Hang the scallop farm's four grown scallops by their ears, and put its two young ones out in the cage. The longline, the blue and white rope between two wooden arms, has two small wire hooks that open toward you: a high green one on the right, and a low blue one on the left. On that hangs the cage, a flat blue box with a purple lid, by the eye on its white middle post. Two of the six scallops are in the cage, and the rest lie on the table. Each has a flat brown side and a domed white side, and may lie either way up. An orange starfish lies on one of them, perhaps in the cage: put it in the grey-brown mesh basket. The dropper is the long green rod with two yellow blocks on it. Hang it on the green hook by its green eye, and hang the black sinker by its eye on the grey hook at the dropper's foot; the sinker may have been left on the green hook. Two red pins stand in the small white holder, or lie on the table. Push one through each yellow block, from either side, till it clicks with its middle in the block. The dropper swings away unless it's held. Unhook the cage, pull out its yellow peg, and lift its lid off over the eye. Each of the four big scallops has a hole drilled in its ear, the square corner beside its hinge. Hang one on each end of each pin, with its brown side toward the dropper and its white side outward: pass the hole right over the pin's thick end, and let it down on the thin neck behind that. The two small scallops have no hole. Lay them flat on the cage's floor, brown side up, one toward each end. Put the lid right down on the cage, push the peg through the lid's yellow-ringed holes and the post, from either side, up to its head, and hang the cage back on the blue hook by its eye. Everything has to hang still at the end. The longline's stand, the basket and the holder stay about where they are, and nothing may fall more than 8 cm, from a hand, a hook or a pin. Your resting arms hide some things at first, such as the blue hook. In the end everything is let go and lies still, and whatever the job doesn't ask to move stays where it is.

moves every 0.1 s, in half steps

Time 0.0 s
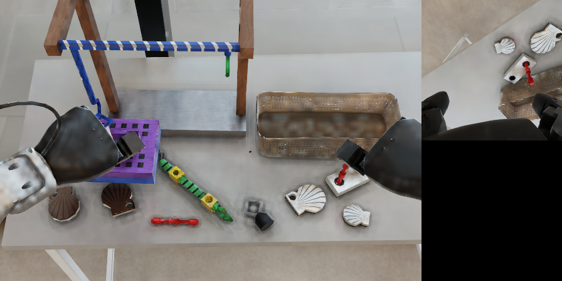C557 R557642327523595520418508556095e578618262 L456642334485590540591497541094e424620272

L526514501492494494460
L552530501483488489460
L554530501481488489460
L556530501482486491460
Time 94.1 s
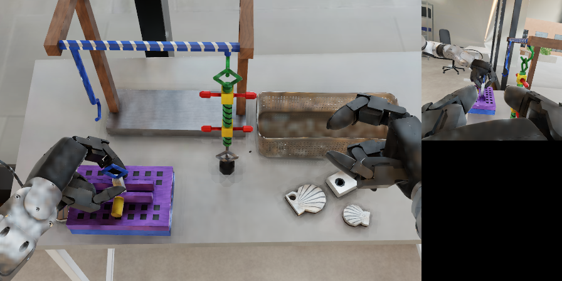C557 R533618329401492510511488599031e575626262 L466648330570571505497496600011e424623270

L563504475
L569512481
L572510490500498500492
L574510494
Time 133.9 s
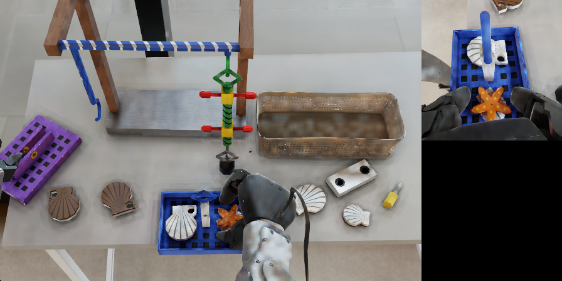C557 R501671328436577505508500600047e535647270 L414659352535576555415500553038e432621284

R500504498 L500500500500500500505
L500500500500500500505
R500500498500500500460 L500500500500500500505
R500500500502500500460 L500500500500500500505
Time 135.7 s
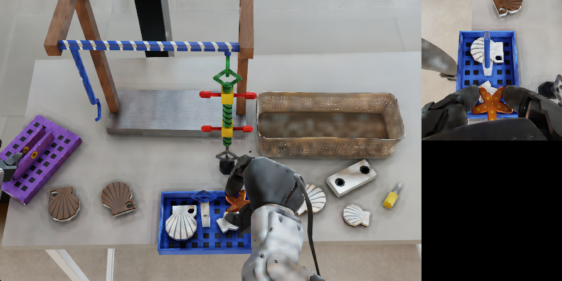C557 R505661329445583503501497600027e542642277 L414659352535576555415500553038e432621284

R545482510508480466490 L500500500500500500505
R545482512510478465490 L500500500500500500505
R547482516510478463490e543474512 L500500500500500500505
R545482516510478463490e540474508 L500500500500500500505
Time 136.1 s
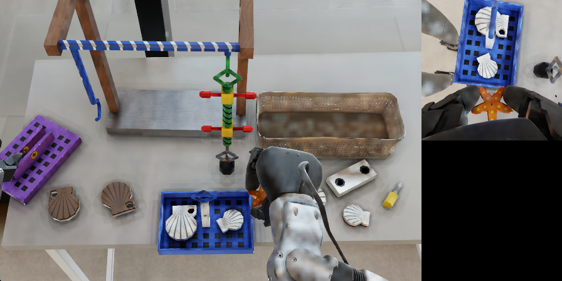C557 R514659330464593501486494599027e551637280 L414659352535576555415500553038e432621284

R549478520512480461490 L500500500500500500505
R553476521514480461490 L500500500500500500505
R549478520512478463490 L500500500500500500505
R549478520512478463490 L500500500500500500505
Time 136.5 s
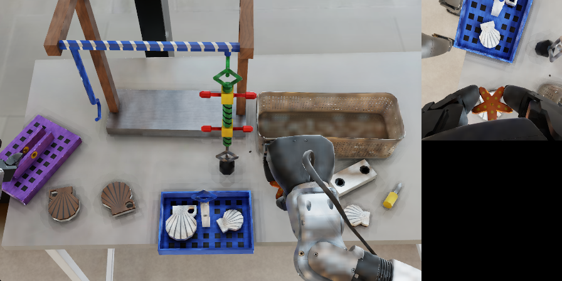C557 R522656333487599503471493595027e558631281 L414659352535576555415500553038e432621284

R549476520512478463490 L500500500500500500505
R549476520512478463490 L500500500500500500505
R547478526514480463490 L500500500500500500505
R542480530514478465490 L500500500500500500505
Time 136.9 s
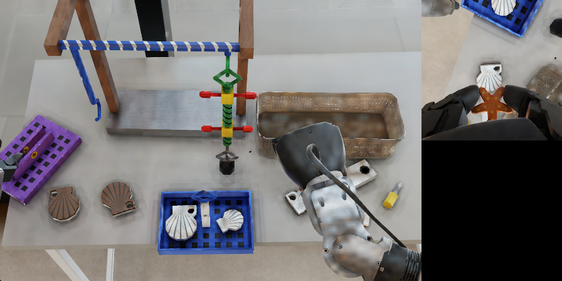C557 R530654335509599509455496589027e564626281 L414659352535576555415500553038e432621284

R534486536514480463490 L500500500500500500505
R528490541514480463490 L500500500500500500505
R524494545514480463490 L500500500500500500505
R524494549514482463490 L500500500500500500505
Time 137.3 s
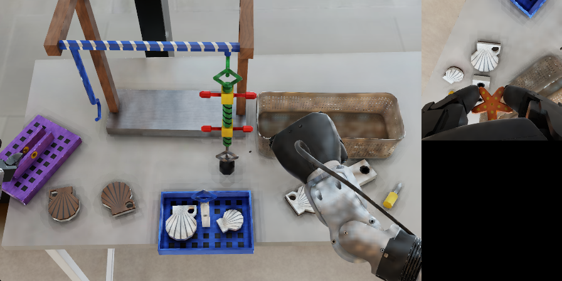C557 R533654340529594517442503581027e564622283 L414659352535576555415500553038e432621284

R525494551514482461490 L500500500500500500505
R524496549514482461490 L500500500500500500505
R524494549514482463490 L500500500500500500505
R524494549514482463490 L500500500500500500505
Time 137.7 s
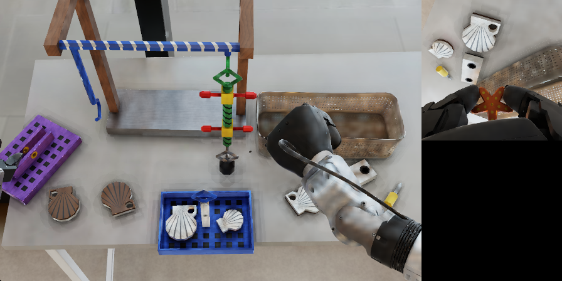C557 R535655346544586526434512574027e563620286 L414659352535576555415500553038e432621284

R523492551516482463490 L500500500500500500505
R525494551516482463490 L500500500500500500505
R525494551514482463490 L500500500500500500505
R526492549514482463490 L500500500500500500505
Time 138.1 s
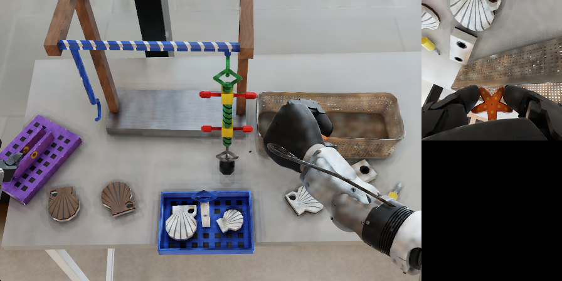C557 R537657354559570541427524563027e558619289 L414659352535576555415500553038e432621284

R524494549514484465490 L500500500500500500505
R527496551514486467490 L500500500500500500505
R524502547511492475490 L500500500500500500505
R526506539505498484490 L500500500500500500505
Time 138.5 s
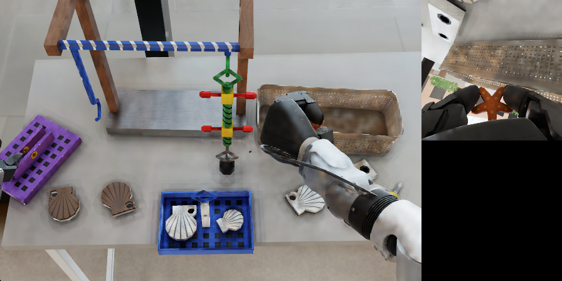C557 R537657361564556553424533557027e553619292 L414659352535576555415500553038e432621284

R530510531503504490490 L500500500500500500505
R525510519500504494490 L500500500500500500505
R525510513498506496490 L500500500500500500505
R522512509498506498490 L500500500500500500505
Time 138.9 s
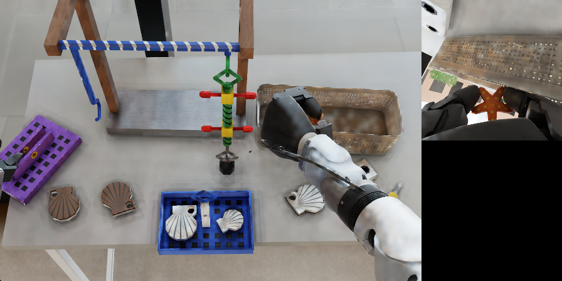C557 R538659364565552555424534556027e548621293 L414659352535576555415500553038e432621284

R523516511498508500490 L500500500500500500505
R521516511498508502490 L500500500500500500505
R524518509496510500490 L500500500500500500505
R526518503494510500490 L500500500500500500505
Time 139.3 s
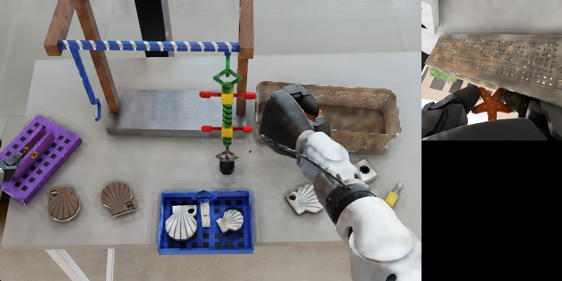C557 R537659367564551558424533556027e542622294 L414659352535576555415500553038e432621284

R526516499492510500490 L500500500500500500505
R524518493492508500490 L500500500500500500505
R524518491492508500490 L500500500500500500505
R524518491492508500490 L500500500500500500505
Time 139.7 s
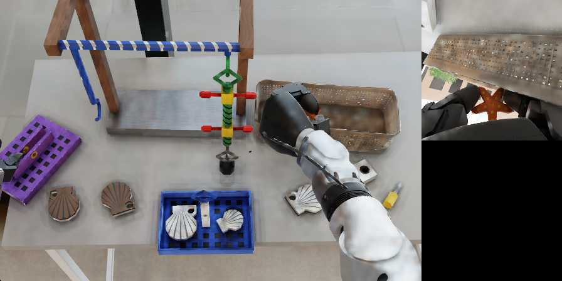C557 R537659368564551558424533556027e540623294 L414659352535576555415500553038e432621284

R524518491492508500490 L500500500500500500505
R522516493492508500490 L500500500500500500505
R520516491492508500490 L500500500500500500505
R522516491492508498490 L500500500500500500505
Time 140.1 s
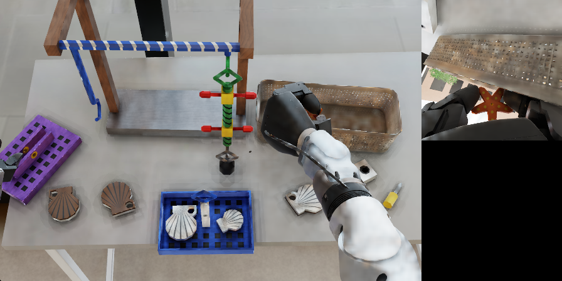C557 R538659368564551557424532557027e540623294 L414659352535576555415500553038e432621284

R518516491492506498490 L500500500500500500505
R518516493494506498490 L500500500500500500505
R516516493494506500490 L500500500500500500505
R518516491494506500490 L500500500500500500505
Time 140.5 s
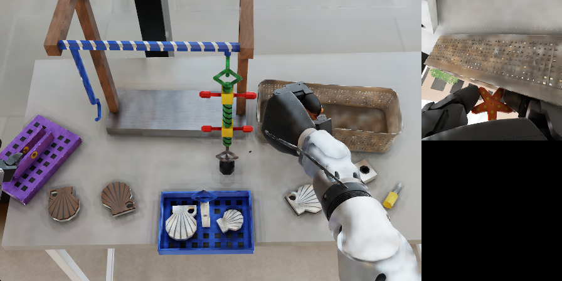C557 R538659368565551557424532557027e539623294 L414659352535576555415500553038e432621284

R516516491492506500490 L500500500500500500505
R512516491492504500490 L500500500500500500505
R516516491494506498490 L500500500500500500505
R514516491492506500490 L500500500500500500505
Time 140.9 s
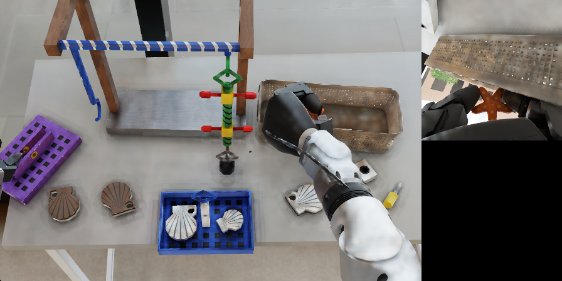C557 R539659368565551557424532557027e540623294 L414659352535576555415500553038e432621284

R514516491492506500490 L500500500500500500505
R516516491492506498490 L500500500500500500505
R514516491494504498490 L500500500500500500505
R514516491494504498490 L500500500500500500505
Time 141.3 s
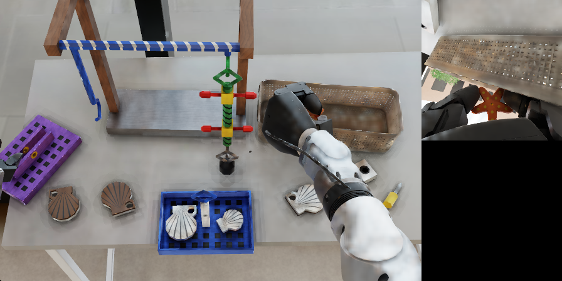C557 R539659368565551557425532557027e540623294 L414659352535576555415500553038e432621284

R514516493494504500490 L500500500500500500505
R514516493492506500490 L500500500500500500505
R516514491492506500490 L500500500500500500505
R514516491492506500490 L500500500500500500505
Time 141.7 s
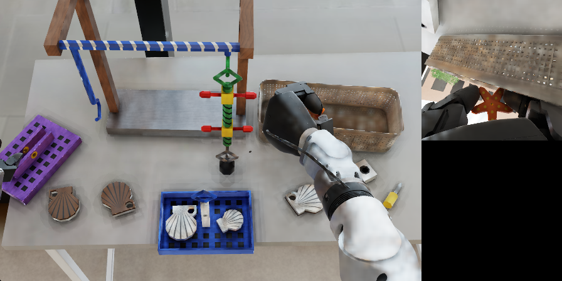C557 R539659368565551556425533557027e540623294 L414659352535576555415500553038e432621284

R510516492492504500490 L500500500500500500505
R516514493494506498490 L500500500500500500505
R510516492494504500490 L500500500500500500505
R510516492494504500490 L500500500500500500505
R507514488484506507490 L500500500500500500505
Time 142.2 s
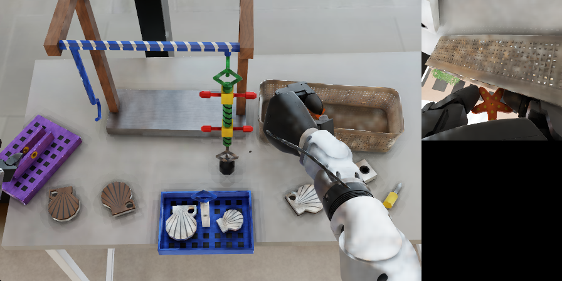C557 R539659368565551556425533558027e541622294 L414659352535576555415500553038e432621284

R507512484475510513490 L500500500500500500505
R503512480473510515490 L500500500500500500505
R501510480481510513490 L500500500500500500505
R499506480488506509490 L500500500500500500505
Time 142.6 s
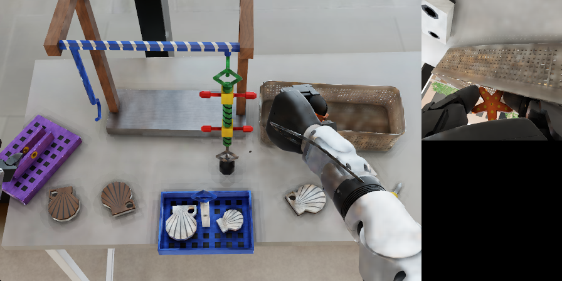C557 R540661365564560547426535557027e545620295 L414659352535576555415500553038e432621284

R497504480494504506490 L500500500500500500505
R497504486496502504490 L500500500500500500505
R495504486 L500500500500500500505
R497502484 L500500500500500500505
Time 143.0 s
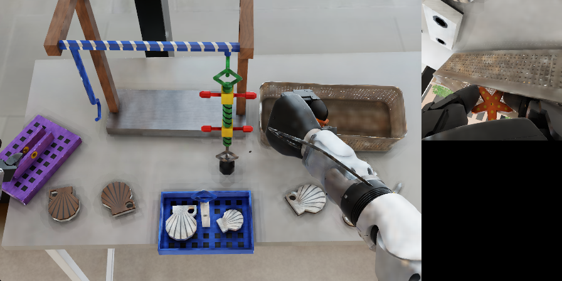C557 R540661362564562545426535557027e549620293 L414659352535576555415500553038e432621284

R499502486 L500500500500500500505
R499502486 L500500500500500500505
R497500486 L500500500500500500505
R499500488 L500500500500500500505
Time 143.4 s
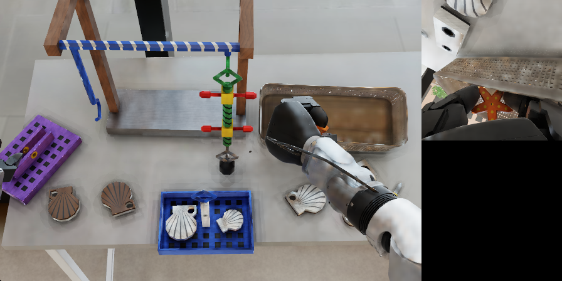C557 R539662359564563544426536557027e552620292 L414659352535576555415500553038e432621284

R498498496 L500500500500500500505
R502496502 L500500500500500500505
R502496504 L500500500500500500505
R502496504 L500500500500500500505
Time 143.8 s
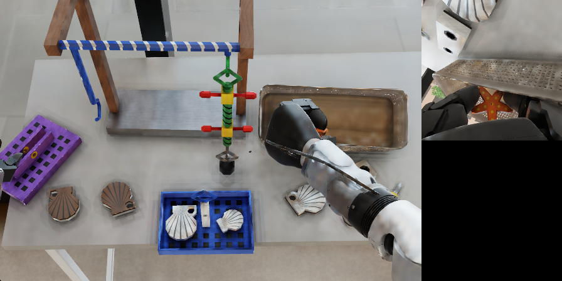C557 R539662359564563544426536556027e553620292 L414659352535576555415500553038e432621284

R502496504 L500500500500500500505
R500496504 L500500500500500500505
R500496502 L500500500500500500505
R500496502 L500500500500500500505
R500496502 L500500500500500500505
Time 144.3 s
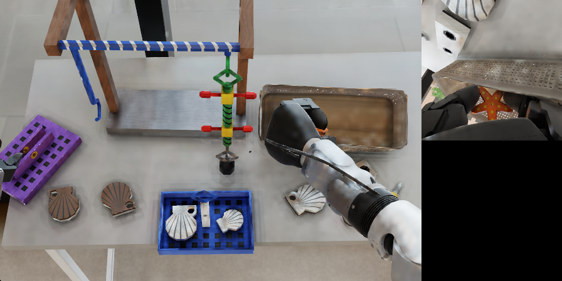C557 R539662359564564544426535557027e553620292 L414659352535576555415500553038e432621284

R502496502 L500500500500500500505
R502496502 L500500500500500500505
R500496502 L500500500500500500505
L500500500500500500505
L500500500500500500505
L500500500500500500505
L500500500500500500505
L500500500500500500505
R502502506 L500500500500500500505
R502504510500498498490 L500500500500500500505
R501508512 L500500500500500500505
R500514510496496498490 L500500500500500500505
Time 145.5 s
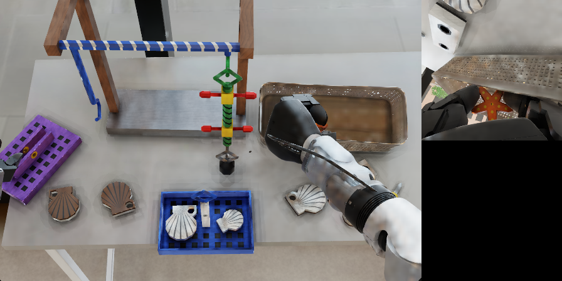C557 R539661361563563545425534557027e551620293 L414659352535576555415500553038e432621284

R502518508494496498490 L500500500500500500505
R502522506492496498490 L500500500500500500505
R504526504492496498490 L500500500500500500505
R506530502490498497490 L500500500500500500505
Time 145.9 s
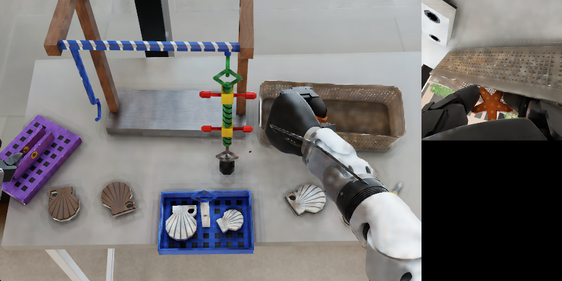C557 R539661365563562547424534556027e546620294 L414659352535576555415500553038e432621284

R506530494490498497490 L500500500500500500505
R503528488488498497490 L500500500500500500505
R501528484488498497490 L500500500500500500505
R503528484488500497490 L500500500500500500505
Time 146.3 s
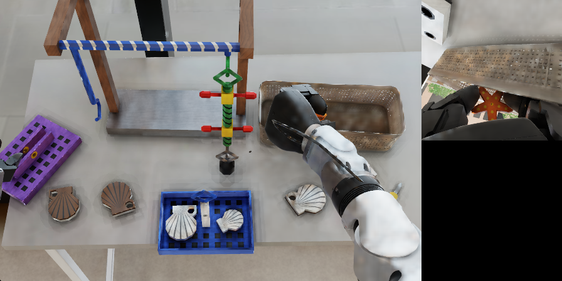C557 R539661366562562548424533556027e543621295 L414659352535576555415500553038e432621284

R501528484490498497490 L500500500500500500505
R501528484490498497490 L500500500500500500505
R501528484490498497490 L500500500500500500505
R503528484490500497490 L500500500500500500505
R503528484490498497490 L500500500500500500505
R503528484490500497490 L500500500500500500505
R503528484490500497490 L500500500500500500505
R503526486490500497490 L500500500500500500505
R503526486490500497490 L500500500500500500505
R501526484490500498490 L500500500500500500505
R501526484490498498490 L500500500500500500505
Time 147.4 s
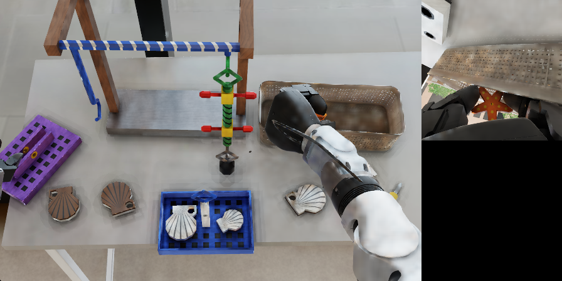C557 R539661366562562548424533556027e543621295 L414659352535576555415500553038e432621284

R501526484490500497490 L500500500500500500505
R505526486490500497490 L500500500500500500505
R505526486490500497490 L500500500500500500505
R503518490492500498490 L500500500500500500505
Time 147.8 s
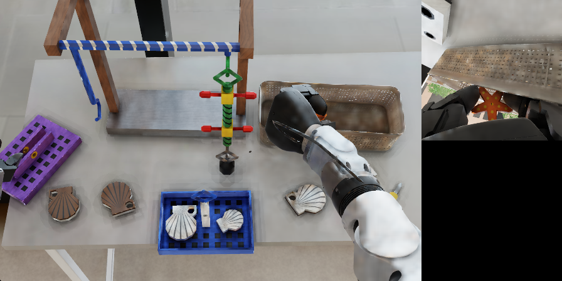C557 R539661366562562548424533556027e543621295 L414659352535576555415500553038e432621284

R502510496496500498490 L500500500500500500505
R504502500498500498490 L500500500500500500505
R504496504500500498490 L500500500500500500505
R504498502 L500500500500500500505
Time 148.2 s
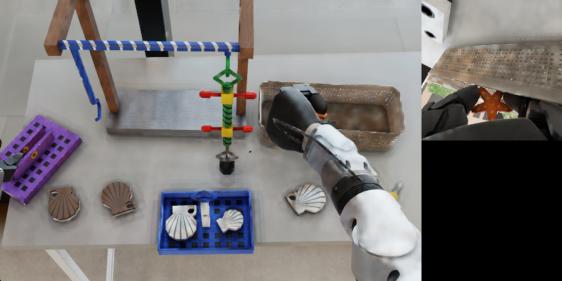C557 R540661366562562548424534556027e543620295 L414659352535576555415500553038e432621284

R506498502 L500500500500500500505
L500500500500500500505
L500500500500500500505
L500500500500500500505
R502500500500502500520 L500500500500500500505
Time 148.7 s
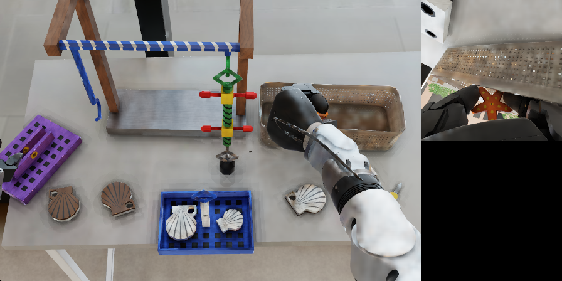C557 R540661366563562548424534556027e543620295 L414659352535576555415500553038e432621284

R500500500500500500520 L500500500500500500505
R500500500500500500516 L500500500500500500505
R500500500500500500510 L500500500500500500505
R500500500500500500508 L500500500500500500505
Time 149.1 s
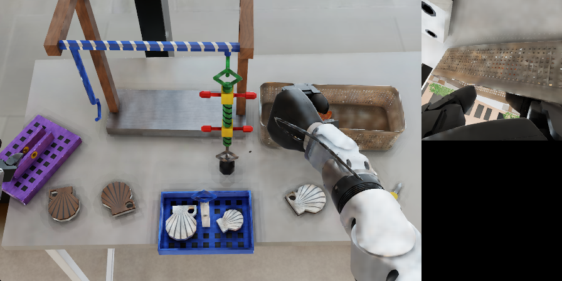C557 R540661366563562547424534556034e543620295 L414659352535576555416500553038e432621284

R498500500500500500506 L500500500500500500505
R498500500500500500506 L500500500500500500505
R500500500500500500505 L500500500500500500505
R498500500500500500505 L500500500500500500505
R498484498500500500505 L500500500500500500505
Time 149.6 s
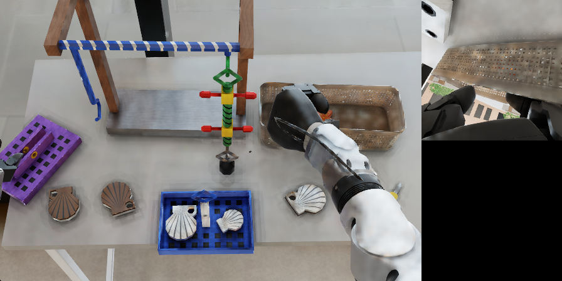C557 R541661366563562547425535556036e544620295 L414659352535576555416500553038e432621284

R498468496500500500505 L500500500500500500505
R488452493502496502505 L500500500500500500505
R480436493506494504505 L500500500500500500505
R482450497506496504500 L500500500500500500505
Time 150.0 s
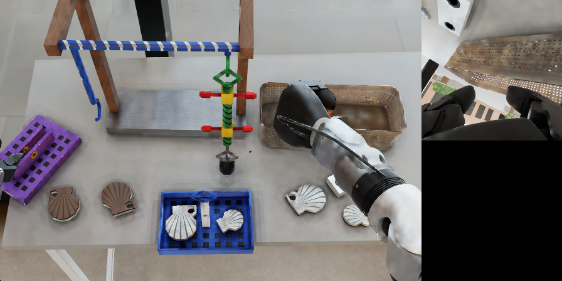C557 R543656364565561545426538556036e551616294 L414659352535576555416500553038e432621284

R482468503506496506500 L500500500500500500505
R488480507506498506500 L500500500500500500505
R495480510506500506500 L500500500500500500505
R497480510506502504500 L500500500500500500505
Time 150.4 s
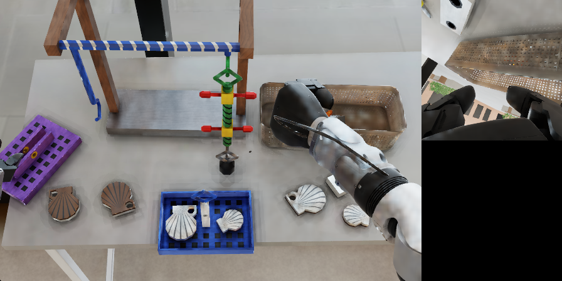C557 R541654363564562546425537555036e552615294 L414659352535576555416500553038e432621284

R497480510506502504500 L500500500500500500505
R498484506506500504500 L500500500500500500505
R500490504 L500500500500500500505
R500494504 L500500500500500500505
